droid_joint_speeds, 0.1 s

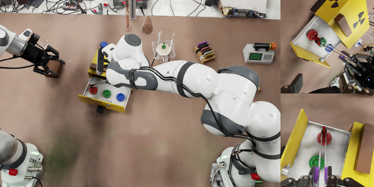R joints 79 33 -24 -98 39 143 -61, 368 121 178, 1 36 -93, 100 3 2, 22. L joints -22 -17 19 -148 -49 114 -4, 371 341 272, -14 -75 -64, 54 -60 59, 65. Camera -198 -30 1184, 44 -1 -90, 2 -100 2

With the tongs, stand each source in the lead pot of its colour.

[-0.03, 0.07, 0.05, 0.03, 0.04, 0.04, -0.03, 1.00, 0.00, 0.00, 0.00, 0.00, 0.00, 0.00, 0.00, 0.27]
